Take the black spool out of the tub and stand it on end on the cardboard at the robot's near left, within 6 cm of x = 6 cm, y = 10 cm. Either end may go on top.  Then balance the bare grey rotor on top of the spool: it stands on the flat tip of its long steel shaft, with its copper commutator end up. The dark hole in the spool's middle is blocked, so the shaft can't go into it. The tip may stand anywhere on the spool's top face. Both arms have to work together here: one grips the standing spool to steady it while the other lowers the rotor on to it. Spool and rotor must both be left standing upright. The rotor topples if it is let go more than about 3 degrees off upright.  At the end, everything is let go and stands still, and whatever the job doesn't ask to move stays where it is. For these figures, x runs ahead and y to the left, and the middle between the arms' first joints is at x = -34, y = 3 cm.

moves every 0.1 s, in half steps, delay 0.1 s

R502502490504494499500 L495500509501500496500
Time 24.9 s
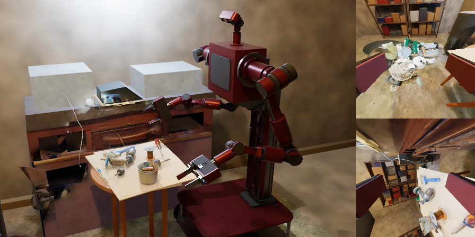C520 R448694792412536470534593511092e590677803 L502695583414539467466504594091e637688632

R507502475508490496500 L491506520503502492500
R510506455515480495500 L479506535505502485500
R514508437524470494500 L472508549506502477500
R517510423529464491500 L462508563508502473500
R517510411533458491500 L455506571511502470500
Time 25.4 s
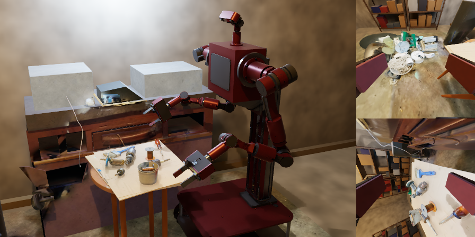C520 R450696782420545461535588531092e585680804 L498696591420552469467504594091e625690634

R518510409534458489500 L455504573511502470500
R519510407536458489500 L452502574511502470500
R519510407535456491486 L452504574511502470467
R518510409533456491486 L455504573511504470467
R516508408534456489492 L455502573511504470483
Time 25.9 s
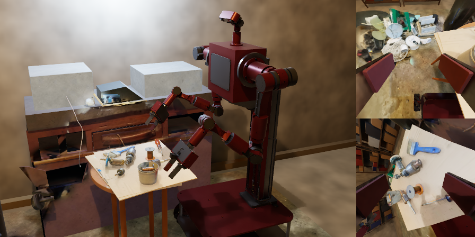C520 R454700758444567452522568570081e564687803 L486698610439576477468503595065e592689642

R519508407534456489495 L455502573509502469491
R516508408533458491500 L457504574510502467500
R517506406533456491500 L454504575512504468500
R519508407532456488500 L455504573511504470500
R518510409531458490500 L455504571511502470500
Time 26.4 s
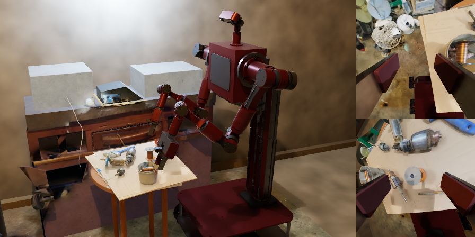C520 R459704734471587461495540592076e536686791 L474699630464592486471503596054e563677651

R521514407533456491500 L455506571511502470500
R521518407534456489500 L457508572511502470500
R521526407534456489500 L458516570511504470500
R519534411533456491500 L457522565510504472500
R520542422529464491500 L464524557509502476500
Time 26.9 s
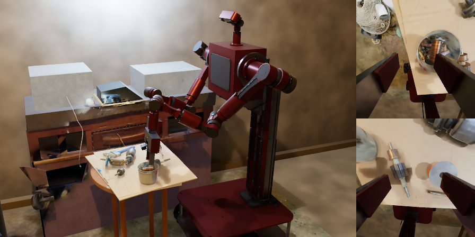C520 R463710711492599485460511591076e516675773 L463702649492600497472501596054e542658656

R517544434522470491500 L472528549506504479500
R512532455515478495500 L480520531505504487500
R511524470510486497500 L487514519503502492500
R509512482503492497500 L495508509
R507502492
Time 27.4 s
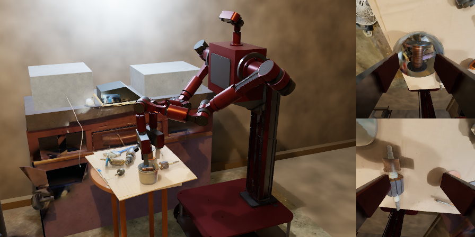C520 R465719699499600501443499582076e508665761 L457707658506600501473500596054e530644655

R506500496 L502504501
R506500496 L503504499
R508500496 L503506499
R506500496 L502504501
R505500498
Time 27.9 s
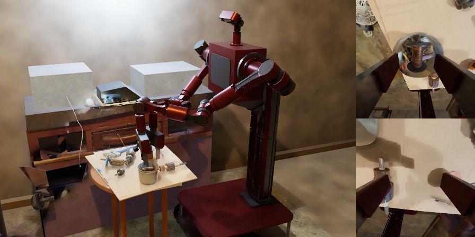C520 R465719698499600501442499581076e508664760 L456707658506600501473500596054e530643655

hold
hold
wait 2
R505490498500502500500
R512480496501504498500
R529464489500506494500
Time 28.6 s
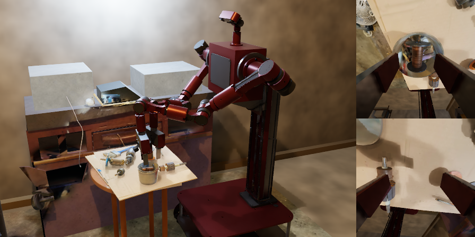C520 R466718697500600500442500582076e509664760 L456707658506600501473500596054e530643655

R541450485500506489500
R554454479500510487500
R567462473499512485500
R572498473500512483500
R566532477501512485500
